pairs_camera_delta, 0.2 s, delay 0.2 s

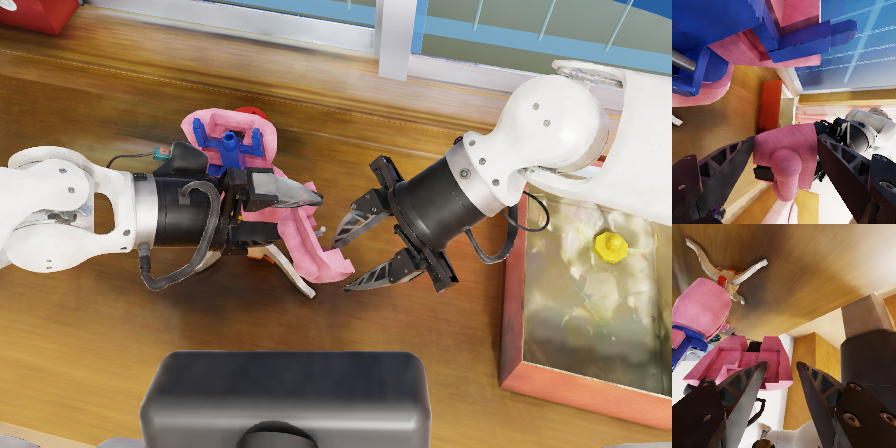R 8 41 652, -74 51 44, 42 86 -29, 40. L -41 -7 691, 92 0 40, 35 -47 -81, 69. Camera 854, -1 -49 -87

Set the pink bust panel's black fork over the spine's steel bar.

R: position x=+0 y=+0 z=+0 rotation rx=+0.0 ry=+0.3 rz=+0.2 grip=-40 | L: position x=+0 y=+0 z=+0 rotation rx=+0.0 ry=+0.0 rz=+0.1 grip=-36
